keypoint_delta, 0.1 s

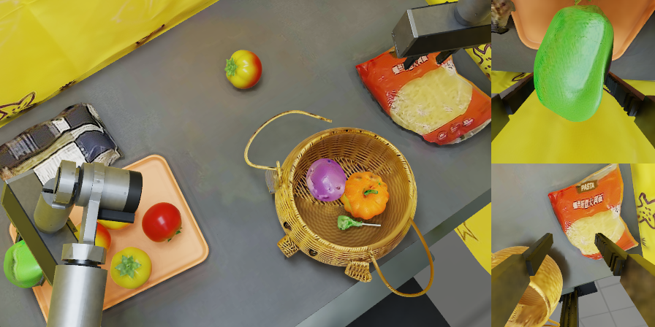R 293 934 415, -5 100 4, 98 4 19, 49. L -341 991 95, -41 89 -22, 56 5 -82, 71. Camera 1116, 0 97 25, 100 0 0

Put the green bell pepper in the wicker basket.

R500500500496500499504500501 L499492501486500521515503478
